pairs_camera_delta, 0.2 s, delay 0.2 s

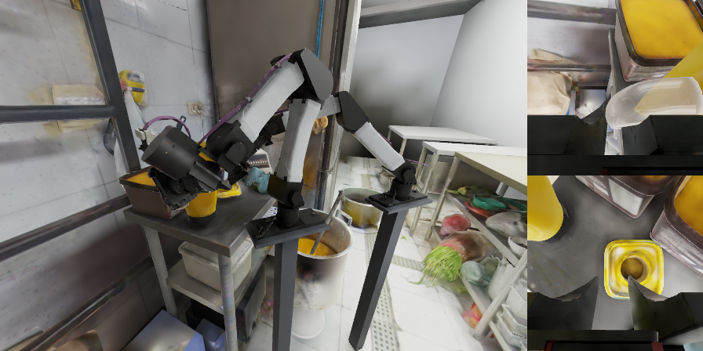R -122 14 685, -72 69 4, -27 -34 90, 40. L -237 56 464, -80 12 59, 49 -46 74, 15. Camera 929, 0 -93 -36

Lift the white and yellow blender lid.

R: position x=-12 y=+31 z=+5 rotation rx=-0.1 ry=+0.3 rz=-0.4 grip=-1 | L: position x=-1 y=-2 z=-1 rotation rx=-0.3 ry=-0.1 rz=+0.2 grip=-15
